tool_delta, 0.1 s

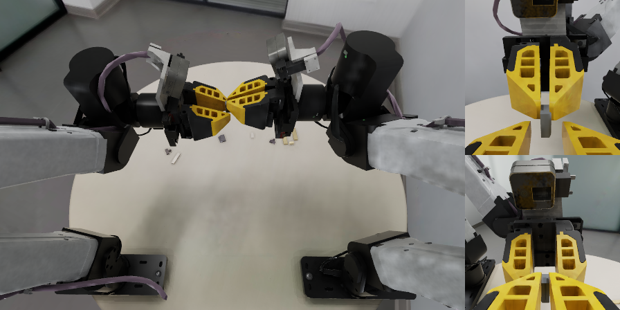R 0 276 268, -100 0 2, 2 3 100, 4. L -18 295 268, 100 0 -2, -2 -2 -100, 21. Camera 527, -1 85 53, 100 1 0

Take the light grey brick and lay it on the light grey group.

R502500497500500499496 L500500491500500500501
